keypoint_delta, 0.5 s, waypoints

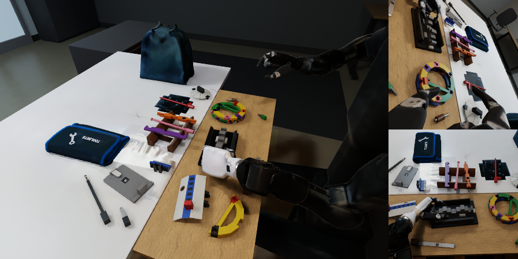R 269 388 828, -79 45 -42, -60 -69 41, 45, tips 9 86 177, 9 150 190, -6 89 119, -24 94 123, -44 99 121. L 79 531 548, 20 52 83, -97 -1 24, 42, tips -14 96 176, -12 160 180, 3 103 116, 23 104 115, 41 111 118. Camera 570, 0 63 77, 100 0 0

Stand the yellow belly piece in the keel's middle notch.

R500500500503503498498496502t500501500i500499500 L494468458481499506521499496t500495500i500508500
